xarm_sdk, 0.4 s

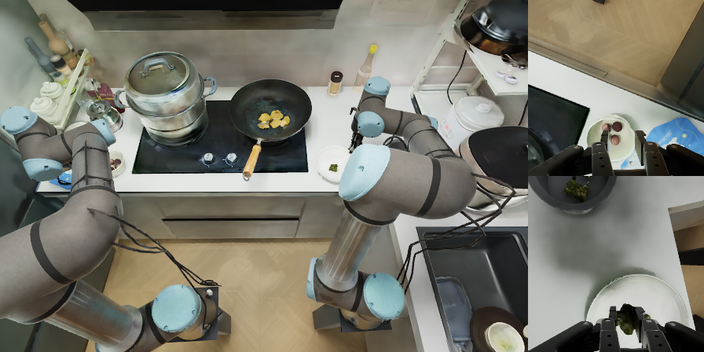R 560 -337 105, -8 1 -100, -95 29 8, 24. L 491 649 194, 21 0 -98, -33 94 -7, 34. Camera -97 48 1067, 50 -2 -87, -5 -100 0
right.set_servo_cartesian([559.8, -337.1, 104.9, 175.6, -0.5, -107.1])
right.set_gripper_position(231)
left.set_servo_cartesian([491.5, 648.7, 194.4, -175.9, 11.4, -160.0])
left.set_gripper_position(333)

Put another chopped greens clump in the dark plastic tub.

right.set_servo_cartesian([574.1, -368.6, 132.9, 180.1, 0.2, -114.9])
right.set_gripper_position(232)
left.set_servo_cartesian([491.6, 648.7, 194.6, -175.9, 11.4, -160.0])
left.set_gripper_position(331)
